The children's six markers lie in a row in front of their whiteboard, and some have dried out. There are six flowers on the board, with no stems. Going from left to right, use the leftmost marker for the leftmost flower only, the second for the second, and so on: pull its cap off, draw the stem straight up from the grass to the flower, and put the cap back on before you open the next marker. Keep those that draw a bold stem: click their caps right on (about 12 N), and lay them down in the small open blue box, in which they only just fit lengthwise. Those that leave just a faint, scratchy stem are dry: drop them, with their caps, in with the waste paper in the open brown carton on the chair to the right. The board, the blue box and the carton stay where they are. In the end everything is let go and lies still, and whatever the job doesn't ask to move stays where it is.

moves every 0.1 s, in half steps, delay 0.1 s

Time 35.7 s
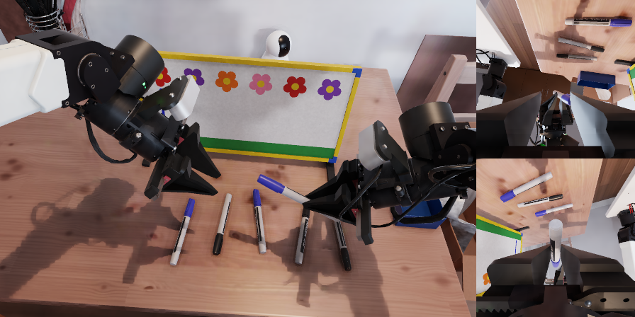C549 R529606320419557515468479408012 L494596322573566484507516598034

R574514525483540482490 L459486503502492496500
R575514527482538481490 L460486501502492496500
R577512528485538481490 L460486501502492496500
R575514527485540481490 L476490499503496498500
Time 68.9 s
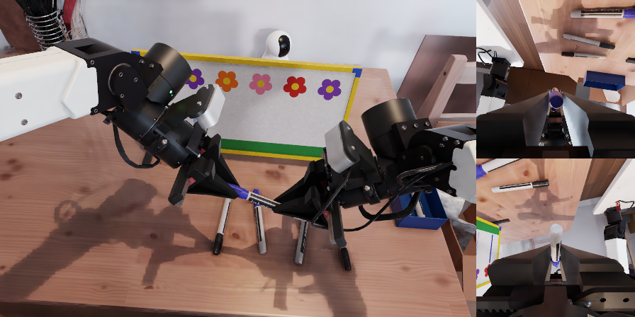C549 R515604317414552503485481403012 L502598320572566478513518598015

R514518503501504490490 L487502509503496505490
R514518503501504490490 L488504508503498505490
R512518504501504490490 L488504508503498505490
R512518504499504491490 L487504506503498505490
R514518503499504491490 L487504506503498505490
R512518504501504490490 L487504506503498505490
R512516504502504492490 L487504506502498506490
R512516504500504493490 L487504506502496506490
R511516502499504491490 L491504504501496504490
R511516502497504492490 L491504504
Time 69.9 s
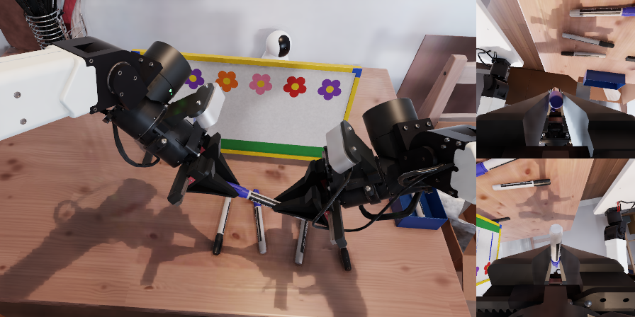C549 R515603317414551504485482403012 L502598320572566479513517598015

R511516502497504492490 L491504504501496504490
R511516502497504492490 L491504504501496504490
R511516502497504492490 L491504504501498504490
R511516502497504492490 L491504504499498506490
